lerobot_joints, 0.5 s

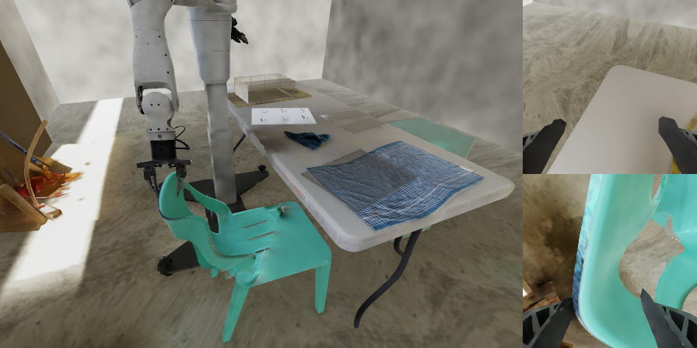R joints -2 55 -67 -73 -53 -4 2, -292 -618 8, -10 -39 -92, 99 -13 -5, 56. L joints 92 -82 -161 -123 41 59 -79, 284 578 296, 75 35 -56, 43 -90 1, 82. Camera -218 -1270 471, 27 79 -55, 95 -32 0
{"right_j1.pos": -1.6, "right_j2.pos": 54.6, "right_j3.pos": -67.5, "right_j4.pos": -72.9, "right_j5.pos": -52.6, "right_j6.pos": -4.3, "right_j7.pos": 2.3, "right_grip.pos": 68, "left_j1.pos": 91.7, "left_j2.pos": -81.9, "left_j3.pos": -161.5, "left_j4.pos": -123.3, "left_j5.pos": 40.6, "left_j6.pos": 59.1, "left_j7.pos": -79.3, "left_grip.pos": 100}

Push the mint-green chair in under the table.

{"right_j1.pos": 3.9, "right_j2.pos": 53.6, "right_j3.pos": -70.2, "right_j4.pos": -69.5, "right_j5.pos": -53.4, "right_j6.pos": -3.9, "right_j7.pos": 3.3, "right_grip.pos": 68, "left_j1.pos": 91.7, "left_j2.pos": -81.9, "left_j3.pos": -161.5, "left_j4.pos": -123.3, "left_j5.pos": 40.6, "left_j6.pos": 59.1, "left_j7.pos": -79.3, "left_grip.pos": 100}
